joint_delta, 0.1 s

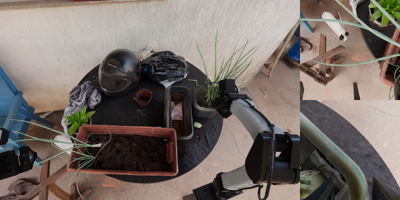R joints -21 90 64 -38 17 49, 328 -489 123, 29 -42 -86, -94 -32 -16, 43. L joints 13 77 98 -84 5 11, 274 356 310, 47 1 -88, 1 -100 -1, 98. Camera 37 -3 800, 55 -17 -82, -30 -95 0

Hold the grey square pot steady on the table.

R499500500499495501497
